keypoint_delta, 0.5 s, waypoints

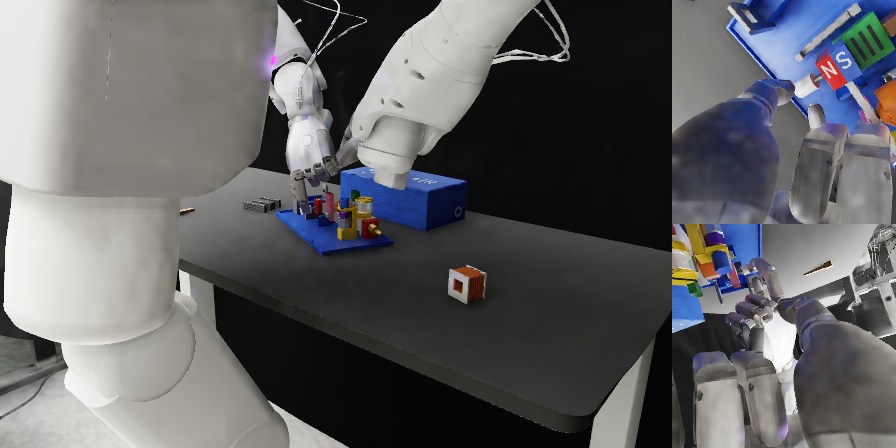R 4 191 947, -43 76 49, -41 32 -85, 28, tips -42 -81 195, -39 -115 195, -19 -80 97, 0 -82 92, 20 -87 81. L -64 292 1075, 2 95 33, 42 29 -86, 23, tips -42 84 195, -40 114 195, -17 78 100, 1 80 93, 21 82 84. Camera 347, 0 30 95, 100 0 0

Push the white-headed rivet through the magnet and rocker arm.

R500500500502499504498502496t500500500m500500500l500500500 L499472491518513464483488538t491481505i490525505r500500500
